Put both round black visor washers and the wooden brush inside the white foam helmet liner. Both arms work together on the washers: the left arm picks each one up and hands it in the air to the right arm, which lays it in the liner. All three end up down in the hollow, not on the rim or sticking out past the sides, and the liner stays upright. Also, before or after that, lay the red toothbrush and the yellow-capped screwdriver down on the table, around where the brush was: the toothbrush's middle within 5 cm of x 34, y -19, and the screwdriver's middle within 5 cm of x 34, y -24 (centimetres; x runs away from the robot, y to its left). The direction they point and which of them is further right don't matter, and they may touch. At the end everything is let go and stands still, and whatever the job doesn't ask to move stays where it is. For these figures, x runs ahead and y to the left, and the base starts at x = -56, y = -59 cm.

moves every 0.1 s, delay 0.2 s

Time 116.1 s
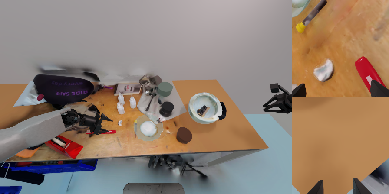C549 R659613327470593523563501578028e675551206 L447648322571570510456555429064e358566231 E500548

L517497503513512497500
L517496504513513497500
L516496504513513497500
L516497504513513497500
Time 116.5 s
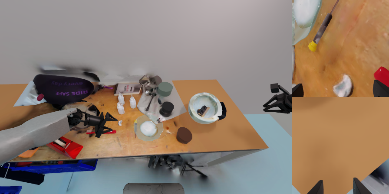C549 R659613327470593523563501578028e675551206 L454648323576564510448569450068e359569234 E500548

L517497504513513497500
L517497504512512497500
L518497504512512497500
L517498503511511497500
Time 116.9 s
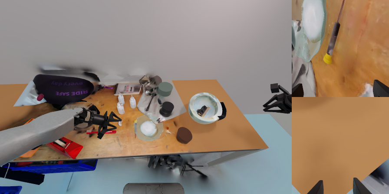C549 R659613327470593523563501578028e675551206 L460647324580559507444579474068e361572238 E500548

L518499503509509498500
L519500502507507498500
L513499502505504499500
L511500502503503499500
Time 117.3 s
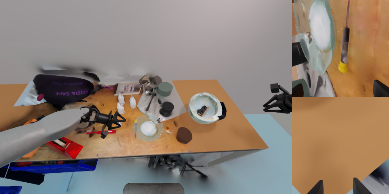C549 R659613327470593523563501578028e675551206 L467647325583555504445583493068e363576241 E500548

L510500502
L510500502502501500500
L508499502
L506499501
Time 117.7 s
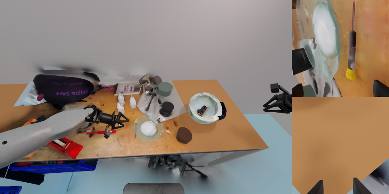C549 R659613327470593523563501578028e675551206 L471648326584554502446584498068e364578244 E500548

L507499501
L508500501
L506500500
L505499500
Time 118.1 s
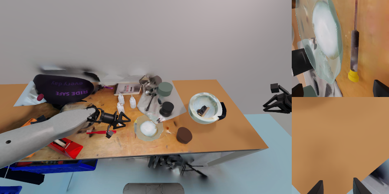C549 R659613327470593523563501578028e675551206 L473648326584554503446584500068e365579245 E500548

L504499500e501495506
L503499501e500494505
L502496501
L502489507
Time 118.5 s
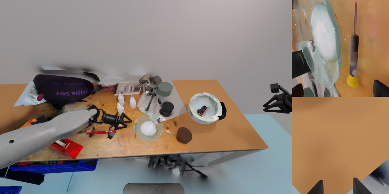C549 R659613327470593523563501578028e675551206 L474651325584555502445584498068e366579246 E500548

L501493504
L501496502
L501496501
L501497501
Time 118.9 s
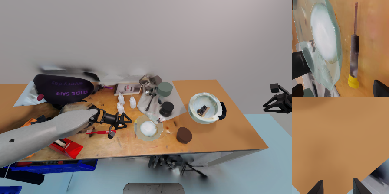C549 R659613327470593523563501578028e675551206 L475650326584555502445584499068e366579247 E500548

L501497501
L501497501
L501497501
L501497501
L501497501
L501497501
L500498500
L500498500
L500498500
L500498500
L499498501
L499498501
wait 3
L502499500
L505500500
L512501501
L519502500
L523503499
